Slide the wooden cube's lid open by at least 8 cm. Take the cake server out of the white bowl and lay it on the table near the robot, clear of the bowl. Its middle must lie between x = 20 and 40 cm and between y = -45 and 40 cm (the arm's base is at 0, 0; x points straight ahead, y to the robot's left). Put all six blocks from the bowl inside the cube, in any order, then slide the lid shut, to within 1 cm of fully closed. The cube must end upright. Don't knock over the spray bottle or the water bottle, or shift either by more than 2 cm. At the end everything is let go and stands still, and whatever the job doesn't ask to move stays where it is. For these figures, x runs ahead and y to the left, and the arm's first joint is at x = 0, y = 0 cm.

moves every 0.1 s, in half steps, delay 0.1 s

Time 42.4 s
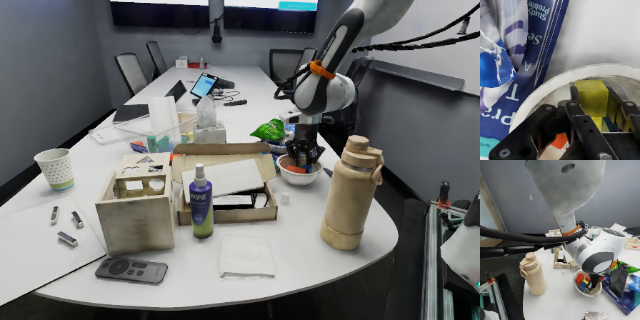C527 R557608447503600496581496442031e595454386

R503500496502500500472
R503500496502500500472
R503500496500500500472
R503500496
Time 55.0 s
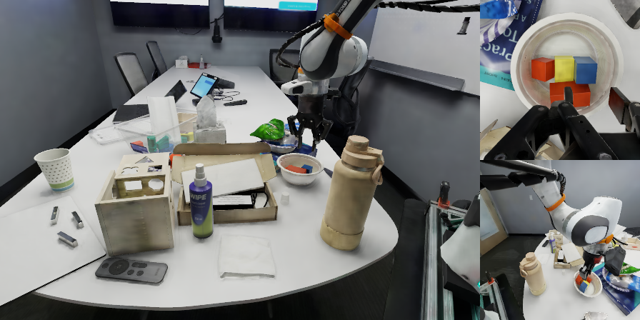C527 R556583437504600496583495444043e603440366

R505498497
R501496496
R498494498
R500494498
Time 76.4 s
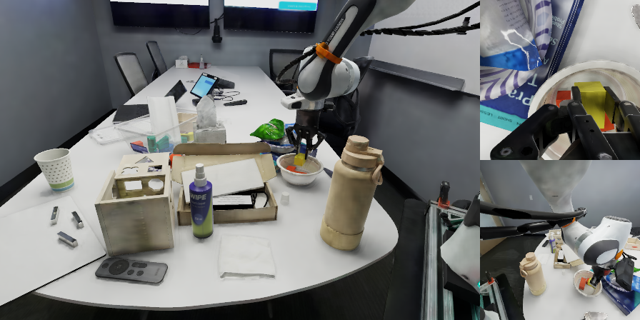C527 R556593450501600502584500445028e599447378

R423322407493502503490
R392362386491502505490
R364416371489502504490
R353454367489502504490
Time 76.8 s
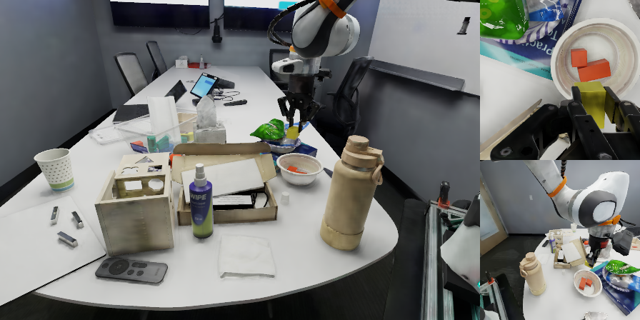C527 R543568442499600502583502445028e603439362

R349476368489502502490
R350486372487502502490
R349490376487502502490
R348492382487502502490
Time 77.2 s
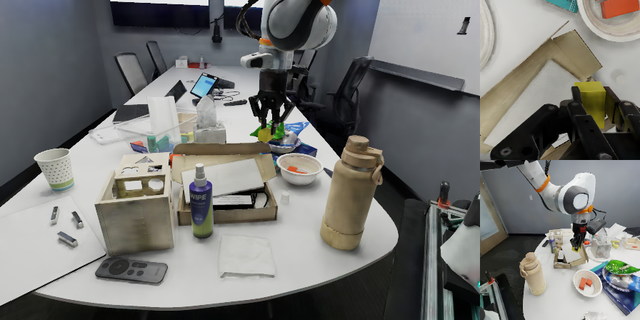C527 R519565424497600500583502445028e599439358

R346492384487502502490
R346492384488502500490
R345492386490502500490
R347492388490502498490
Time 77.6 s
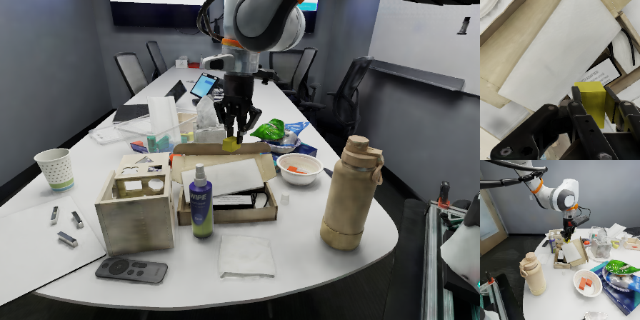C527 R495566406494600497582503444028e590442360

R347492390490502498490
R344490391492500499490
R342490393492500499490
R340488391492500499490
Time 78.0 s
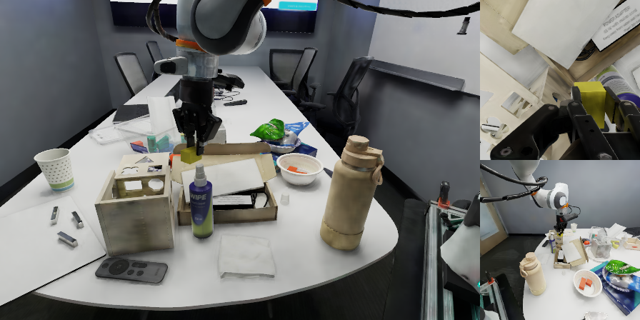C527 R471567390493600494582503442028e579449362

R351488399492500497490
R360488406492500497490
R392486430492500497490
R419484451494500497490
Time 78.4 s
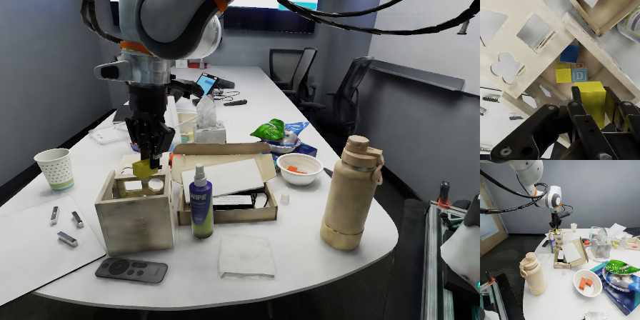C527 R450568374492599492581502442028e566459362

R455480476
R479476490
R495472495
R501470494
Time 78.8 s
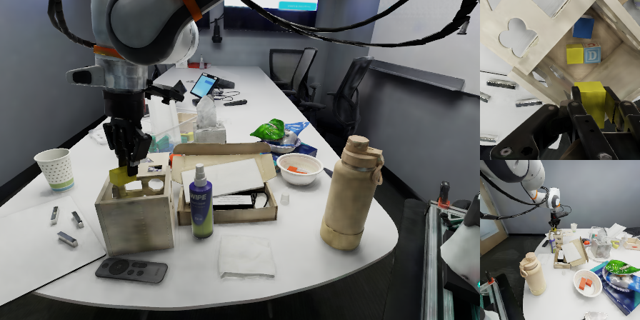C527 R441569370492599491581502441028e560465362

R505470493
R506474491
R506482491
R507488493
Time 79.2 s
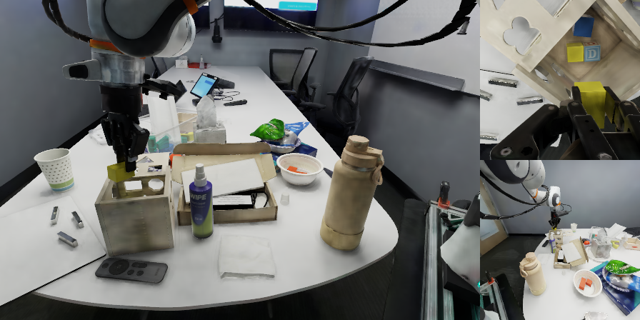C527 R441567370493599491581500441028e559466362

R509494495
R508496499
R506498499
R506500499
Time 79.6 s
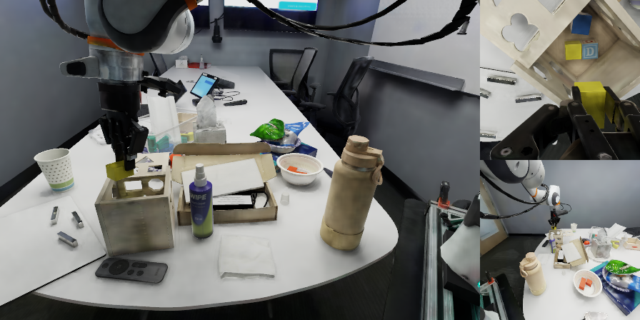C527 R441565369493599491581500442028e560465362

R506500499
R506500499
R506500501
hold
hold
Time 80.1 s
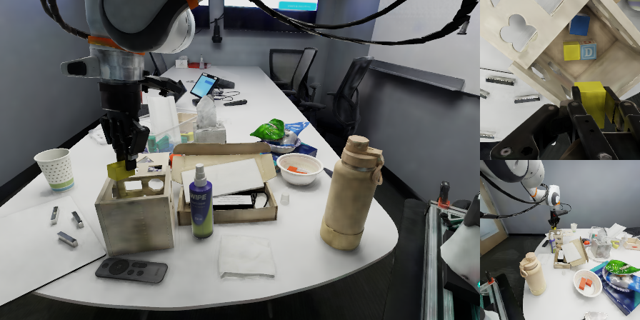C527 R442565369494599491581500442028e560465362

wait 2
R496500497
R494500497
R498506502502496498490
R501512504507492495490
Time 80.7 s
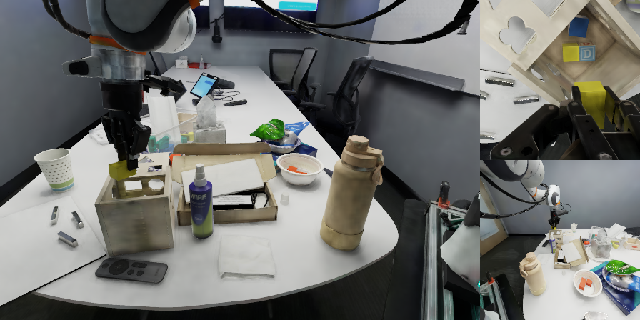C527 R442565370494599491582500442028e560465362

R505538509514488490490
R508564514520484487490
R502600513518488489490
R494628511514492492490
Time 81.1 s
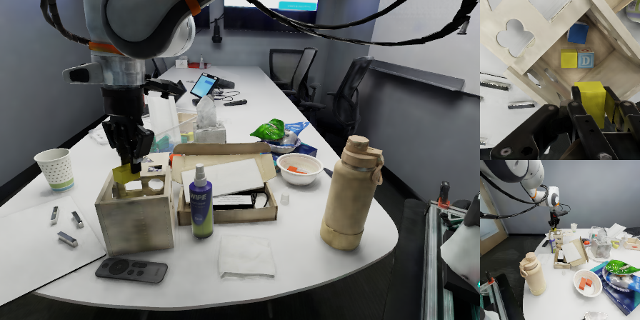C527 R444569370497600495585499447028e559466362

R488632512511496496490
R483628513508498499490
R481602513508500501490
R482580511508500501490
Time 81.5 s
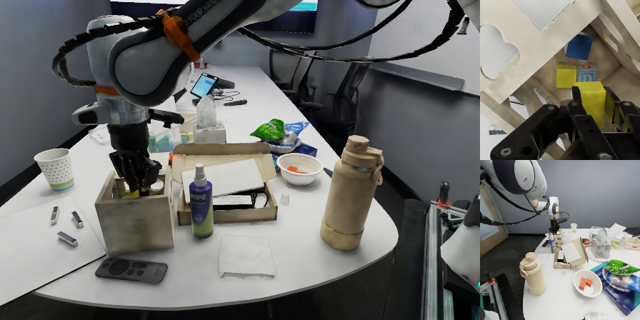C527 R445587370501600496586498449028e555473362

R480558511508500501490
R480548511508502501490
R480534511508502501490
R480526511510502502490
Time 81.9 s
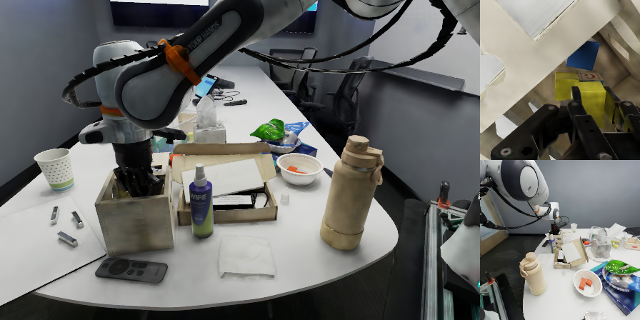C527 R446595370501600496586497449028e553476363

R480518511510502502490
R480514511510502502490
R480514511508502501514
R480514511508502501508
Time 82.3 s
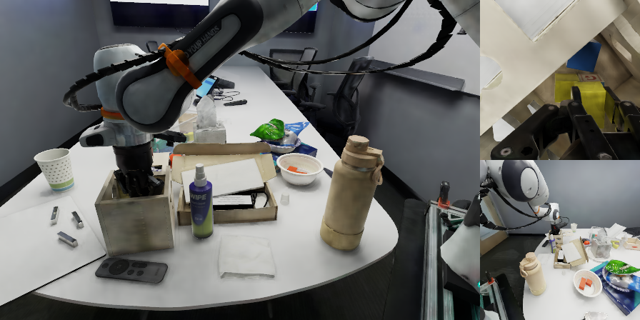C527 R446596370501600497586497450028e552477363

R483514507506502501508
R487512504
R491508503
R495502503
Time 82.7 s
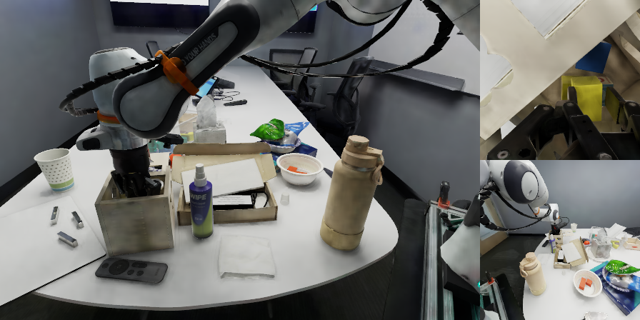C527 R444597371500600499586499449036e551479362

hold
R502496502
R504496499
R504498499
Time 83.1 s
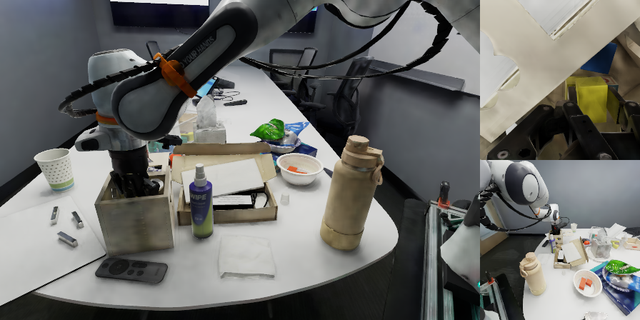C527 R443598371500600500586500449036e550480362

R504498499
R504498499
R504498499
R504498499
R504498499
R504498499
R504498499
R504498499
R504498499
R504498499
R504498499
R504498499
R504498499
R504498499
R506484499
R507468497
R507442497
R507420497
R509384497
R509358495
